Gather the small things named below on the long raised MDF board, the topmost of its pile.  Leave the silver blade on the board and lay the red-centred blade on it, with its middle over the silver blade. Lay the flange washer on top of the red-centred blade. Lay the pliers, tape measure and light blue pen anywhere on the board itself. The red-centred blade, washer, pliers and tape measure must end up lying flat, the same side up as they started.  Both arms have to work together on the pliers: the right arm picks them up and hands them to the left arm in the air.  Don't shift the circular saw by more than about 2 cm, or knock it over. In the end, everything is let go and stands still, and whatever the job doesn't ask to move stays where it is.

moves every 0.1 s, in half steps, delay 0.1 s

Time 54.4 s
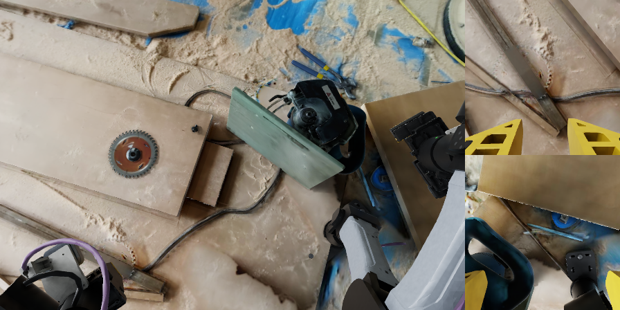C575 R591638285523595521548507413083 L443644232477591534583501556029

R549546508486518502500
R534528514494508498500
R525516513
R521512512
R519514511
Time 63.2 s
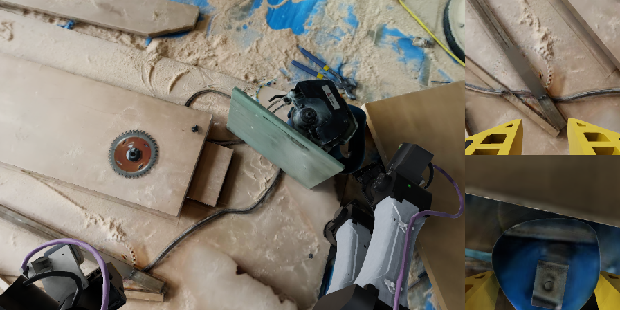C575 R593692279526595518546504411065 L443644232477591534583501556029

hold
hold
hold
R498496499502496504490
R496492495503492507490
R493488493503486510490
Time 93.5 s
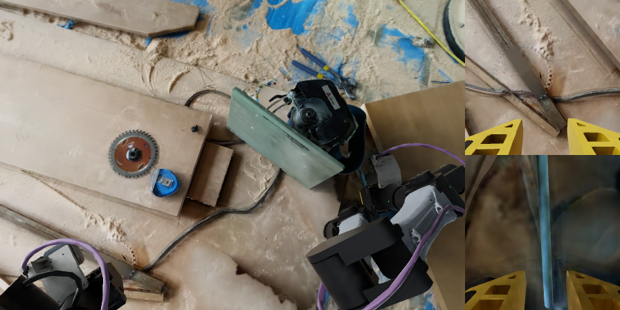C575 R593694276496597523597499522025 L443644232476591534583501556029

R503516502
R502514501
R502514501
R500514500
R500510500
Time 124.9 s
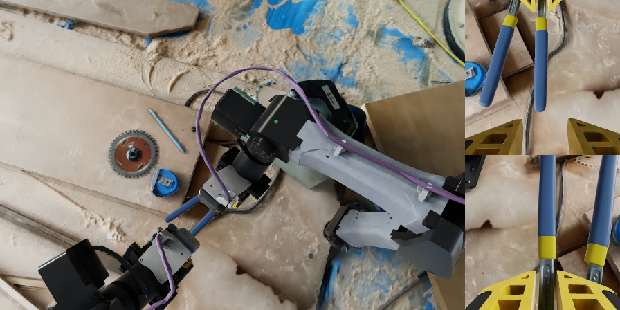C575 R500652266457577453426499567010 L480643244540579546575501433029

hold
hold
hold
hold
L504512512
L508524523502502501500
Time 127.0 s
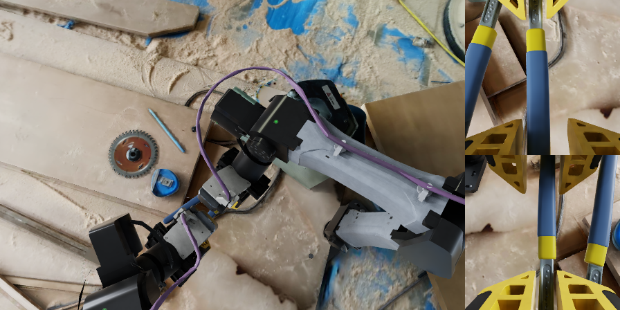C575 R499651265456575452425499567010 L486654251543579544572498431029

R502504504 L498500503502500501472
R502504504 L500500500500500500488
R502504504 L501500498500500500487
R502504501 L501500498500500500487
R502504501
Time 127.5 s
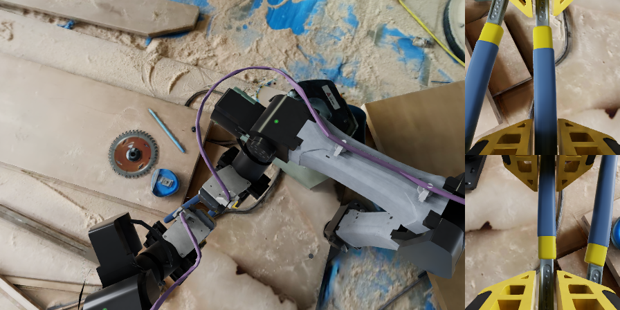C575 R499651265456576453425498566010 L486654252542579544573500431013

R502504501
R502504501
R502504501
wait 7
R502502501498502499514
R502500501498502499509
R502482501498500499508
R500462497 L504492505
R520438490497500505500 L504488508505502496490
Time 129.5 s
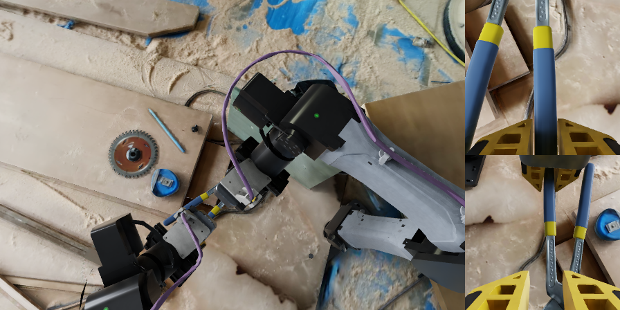C575 R505641267451577460427489568020 L485656251540581542573499432013

R541490460485492507500 L423518570494460501490
R525498469483494503500 L384520597491442506490
R515498472485496504500 L349512619494428513490
R514498473485496504500 L334500630500422517490
R513498475485498504500 L328498631503418520490
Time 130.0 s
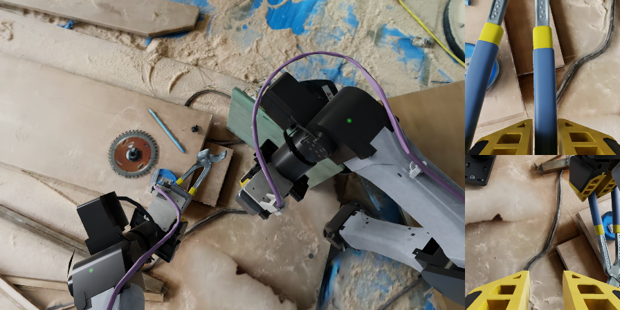C575 R512637265448575461426483566020 L472662262531585542588491454013

R513498475485498504500 L325500628506418519490
R510496480488498504500 L322504626509416519490
R506494485492498504500 L317502625512414518490
R501496491 L315500626517414522490
R501498496 L312496626521414522490
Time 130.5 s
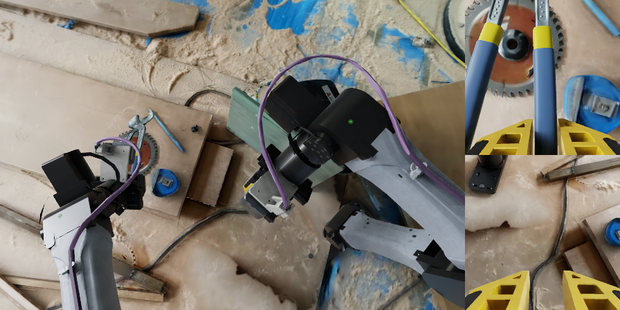C575 R514637262447572456426486566020 L448666280508588546600494495013

L315494619525416523490
L318494611528418523490
L344500588527432521490
L370504569524444522490
L403510546519462521490
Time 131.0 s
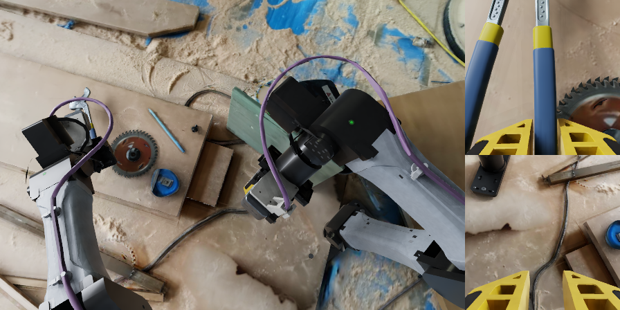C575 R514637262447571455426486566020 L422673301482586548591497541013

L424514534517474522490
L435508530515482520490
L441506524515484520490
L446512518510486520490
L449520513509488519490
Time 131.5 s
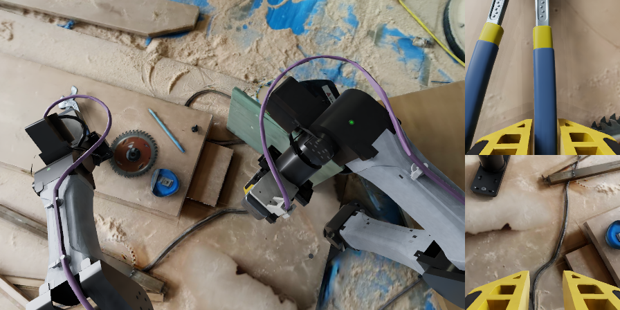C575 R514637262447571455426486566020 L417676304477583550587495549013

L450518511507488517490
L451512510506488516490
L451506510506488519490
L450502511506488519490
L451500510506488519490
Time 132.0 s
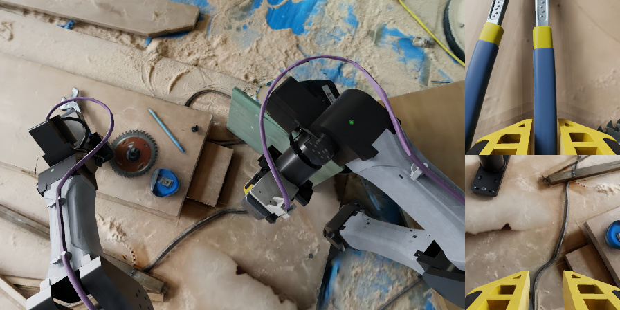C575 R514637262447571455426486566020 L417679304476583550587495549013

L451500510507488517490
L457500509506490516490
L464496509505492513490
L477492508506494509490
L489490509505498506490
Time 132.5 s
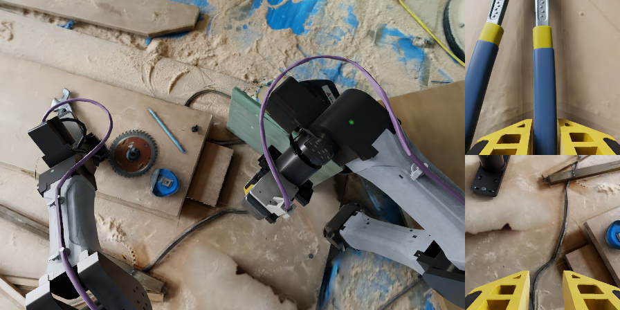C575 R514637262447571455426486566020 L412680305469581549585500553013

L496490509
L499494504
L503498502
hold
L504500501
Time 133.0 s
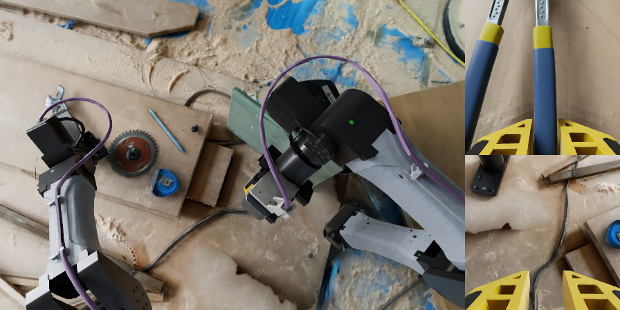C575 R514637262447572455426486566020 L411679306467579551584501554013

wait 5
L503502500500502500515
L503504500500500500515
L505490493498500499513
L513482482495500497500
L516464467493500495500
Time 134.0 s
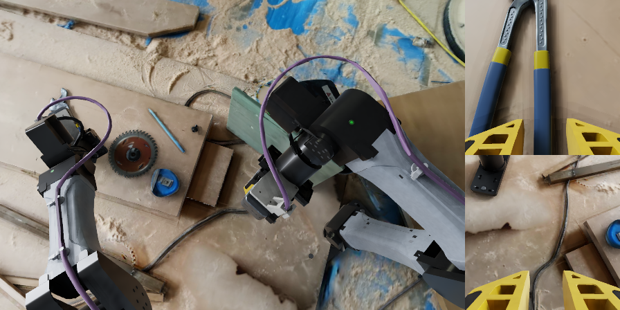C575 R514637262447572455426486566020 L410678307465577553584501554027

L521442456493500495500
L525418420492500494500
L528406385492502494500
L526408357489502492500
L526418349487502491500
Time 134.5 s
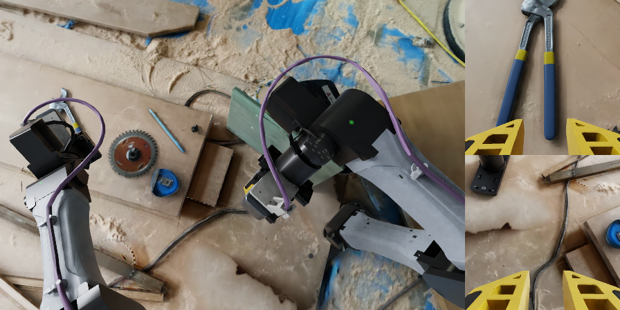C575 R514637262447572455426486566020 L411664299463575555583501555027

L532438366485506490500
L542460383485510487500
L544484411483512486500
L544502428484510484500
L540514450484510484500
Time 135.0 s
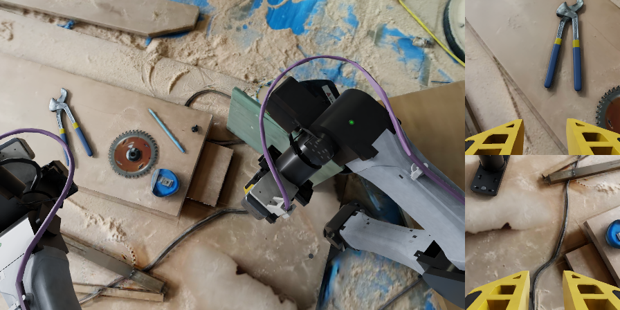C575 R514637262447572455426486566020 L410647280459573554582502558027

L539520462486510485500
L534518470488508486500
L533516472489508487500
L530514472489508487500
L530514472489508487500
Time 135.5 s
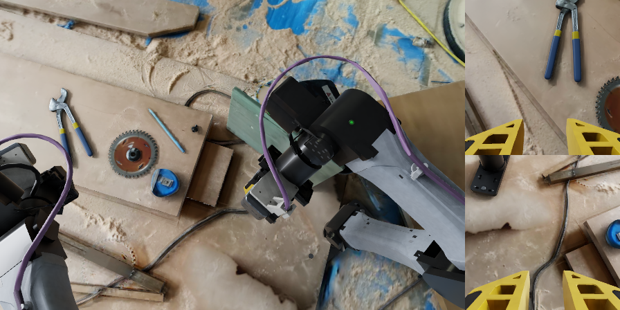C575 R514637262447572455426486566020 L411648277462575554583502556027

L525512476490506490500
L521510481493504493500
L514510488495502494500
L507510493496500495500
L502506497
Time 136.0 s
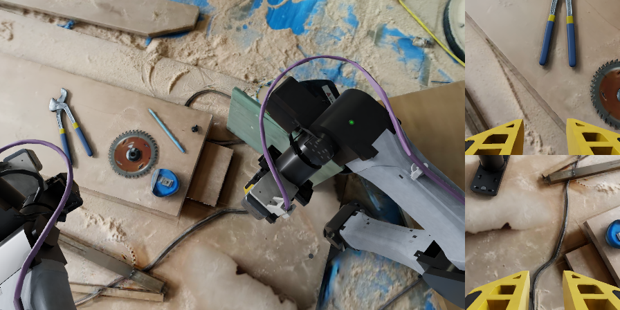C575 R514637262447572455426486566020 L415649274467579552584501554027

hold
hold
hold
hold
hold
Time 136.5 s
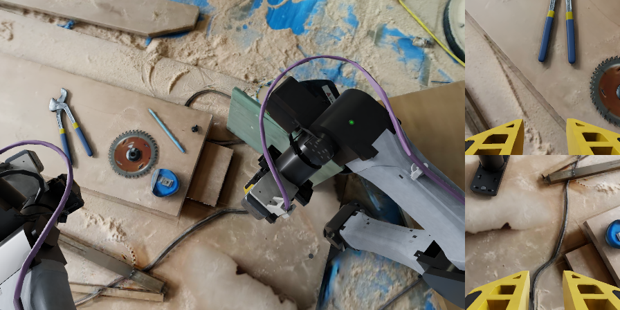C575 R514637262447572455426486566020 L415649274467579551584500553027

hold
hold
hold
hold
hold
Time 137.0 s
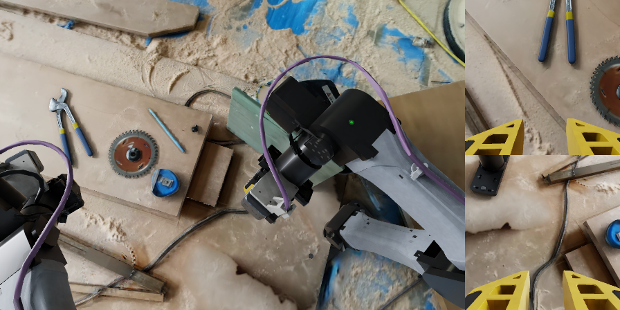C575 R514637262447572455426486566020 L415649274467579551584500553027

hold
hold
hold
hold
hold
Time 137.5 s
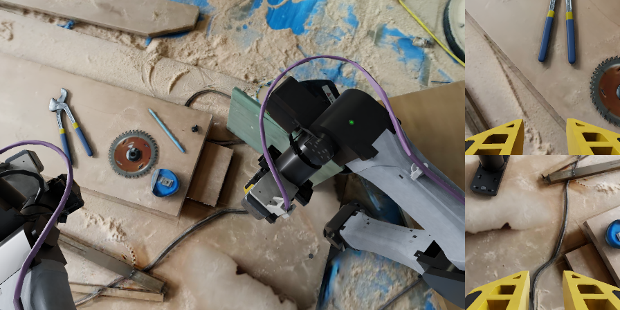C575 R514637262447572455426486566020 L415649274467579551584500553027

done
